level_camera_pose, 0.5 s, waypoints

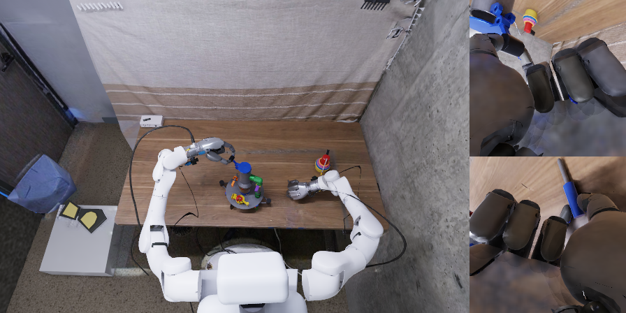R 302 1394 661, -12 77 63, 98 -1 19, 11, tips -44 -155 227, -43 -170 228, -22 -142 136, 2 -144 130, 17 -149 127. L -32 1035 647, 60 76 -25, 38 0 92, 18, tips -70 156 212, -70 186 215, -40 150 120, -16 154 117, 1 158 112. Camera 1402, -1 84 54, 100 2 0
R576848415488577563598499519011t500500500i500500500m500500500r500500500l500500500 L492759412560576475538500592018t500500500i500500500m500500500r500500500l500500500

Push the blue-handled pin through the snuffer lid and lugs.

R575841415488577563598500519000 L492759412560576475538500593000
